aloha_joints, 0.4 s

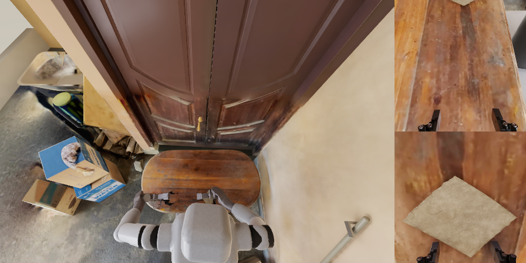R joints 9 19 -59 -73 -47 43 54, 233 -114 15, 1 -6 -100, 100 1 1, 70. L joints -3 43 44 -53 1 -35 -46, 222 238 48, 1 -72 -70, -100 -1 0, 70. Camera 59 23 1519, 48 0 -88, -1 -100 -1
[-0.048, 0.747, 0.775, -0.929, 0.015, -0.606, -0.805, 1.00, 0.151, 0.330, -1.031, -1.268, -0.826, 0.752, 0.939, 1.00]

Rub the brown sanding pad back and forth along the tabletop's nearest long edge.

[-0.048, 0.747, 0.775, -0.929, 0.015, -0.606, -0.805, 1.00, 0.191, 0.166, -1.075, -1.150, -0.857, 0.814, 0.942, 1.00]
